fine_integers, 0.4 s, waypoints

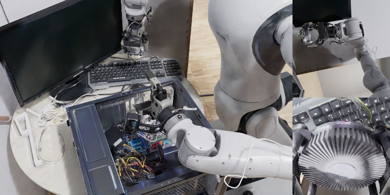R 299 -340 168, 6 11 -99, 87 -50 0, 97. L 394 70 325, 28 -95 13, -14 9 99, 118. Camera 587 683 911, -22 -68 -70, -95 32 -1
29943,-34027,16779,-26651,-15358,-1668,9685,39371,6990,32490,14444,1282,3165,11770

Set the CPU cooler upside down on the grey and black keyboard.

29351,-35606,13401,-26988,-15592,-513,5652,39369,6990,32491,14456,1277,3166,11806
